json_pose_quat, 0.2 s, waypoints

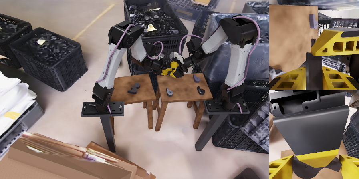R 271 -76 533, 5 76 -64, 99 -11 -6, 63. L 275 -62 530, 1 -87 -50, 0 -50 87, 19. Camera -521 161 1332, 63 -1 -78, -2 -100 0
{"right": {"position": [0.271, -0.076, 0.533], "rotation": [0.302, -0.685, -0.593, -0.296], "gripper": 0.063}, "left": {"position": [0.275, -0.062, 0.530], "rotation": [0.502, 0.865, 0.001, 0.006], "gripper": 0.019}}

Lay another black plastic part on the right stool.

{"right": {"gripper": 0.056}, "left": {"gripper": 0.011}}
